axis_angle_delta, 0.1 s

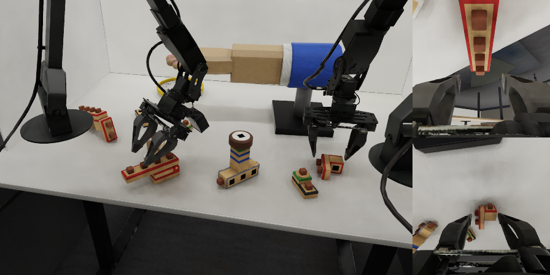R 237 -228 51, 2 0 -100, 0 -100 0, 66. L 92 177 90, -46 44 -77, -69 -72 0, 51. Camera -451 -73 476, 84 17 -52, 20 -98 0

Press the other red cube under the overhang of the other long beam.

right position: -0.2 -0.2 -0.7; rotation: -0.25 0.93 -0.28 0.4; gripper: 6.7
left position: -0.2 0.2 -0.4; rotation: 0.77 0.46 0.45 0.1; gripper: 5.2
